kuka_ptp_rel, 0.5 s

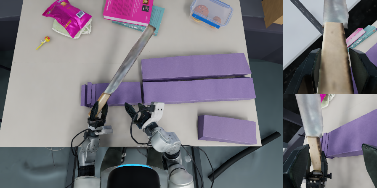R joints -26 -2 7 -47 104 43 -77, 271 9 179, 75 56 -35, 11 -63 -77, 66. L joints 10 9 7 -14 36 -33 3, 282 139 130, 92 -25 32, 5 -71 -70, 34. Camera 151 7 854, 24 -4 -97, 2 -100 4

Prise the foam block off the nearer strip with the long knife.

R: PTP_REL {A1 0.42, A2 -1.07, A3 0.72, A4 -0.17, A5 -0.32, A6 -1.24, A7 1.21}
R: GRIP(65.1)
L: PTP_REL {A1 -6.12, A2 -0.37, A3 -2.85, A4 5.02, A5 9.78, A6 -2.88, A7 5.25}
L: GRIP(0.0)
